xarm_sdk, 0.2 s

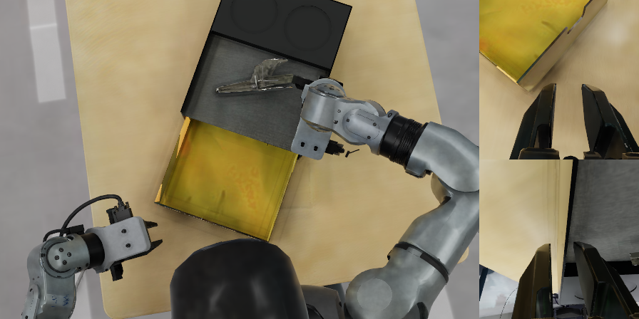R 321 -184 82, 32 -21 -92, 53 85 0, 16. L 158 126 75, 6 -71 -70, -100 -8 -1, 21. Camera 110 0 968, 15 -3 -99, -21 -98 0
right.set_servo_cartesian([321.1, -183.7, 82.1, -179.7, 22.6, 148.3])
right.set_gripper_position(170)
left.set_servo_cartesian([158.0, 126.1, 75.3, -179.3, -45.3, -86.0])
left.set_gripper_position(217)

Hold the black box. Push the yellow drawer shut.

right.set_servo_cartesian([321.3, -183.2, 82.3, -179.7, 22.6, 148.3])
right.set_gripper_position(44)
left.set_servo_cartesian([160.9, 124.5, 49.3, -180.0, -45.3, -85.8])
left.set_gripper_position(216)
